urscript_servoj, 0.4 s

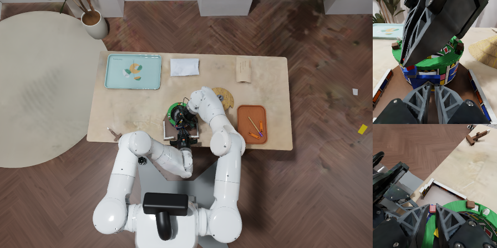R joints 3 -84 -54 -44 77 -29 71, 447 6 99, -38 51 -77, 80 59 -1, 9. L joints 7 -96 48 -96 -118 -51 83, 429 -19 51, 86 10 -50, 11 -99 0, 5. Camera 112 -71 1398, 26 2 -97, 5 -100 -1
servoj([0.0505, -1.4740, -0.9491, -0.7627, 1.3458, -0.4980, 1.2429]) # right
rq_move(225) # right
servoj([0.1224, -1.6680, 0.8394, -1.6673, -2.0572, -0.8861, 1.4573]) # left
rq_move(238) # left

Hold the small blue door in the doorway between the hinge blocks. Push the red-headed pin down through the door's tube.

servoj([0.0504, -1.4736, -0.9504, -0.7657, 1.3460, -0.4950, 1.2369]) # right
rq_move(232) # right
servoj([0.1226, -1.6696, 0.8365, -1.6630, -2.0599, -0.8852, 1.4604]) # left
rq_move(255) # left
